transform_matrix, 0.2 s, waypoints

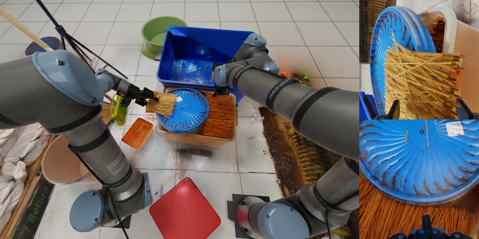R 559 -147 351, -17 35 -92, 96 25 -8, 0. L 527 188 296, -13 -82 -57, -2 57 -82, 74. Camera 71 -3 1015, 44 5 -89, 6 -100 -3
right matrix: -0.200 0.965 -0.172 0.559 0.902 0.250 0.353 -0.147 0.384 -0.085 -0.919 0.351; gripper: 0.000
left matrix: -0.992 -0.025 -0.126 0.527 0.089 0.572 -0.815 0.188 0.092 -0.820 -0.565 0.296; gripper: 0.074

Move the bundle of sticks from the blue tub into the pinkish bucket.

right matrix: -0.200 0.965 -0.172 0.559 0.901 0.250 0.354 -0.147 0.385 -0.084 -0.919 0.351
left matrix: -0.991 -0.028 -0.127 0.526 0.089 0.570 -0.817 0.183 0.095 -0.821 -0.563 0.293; gripper: 0.073
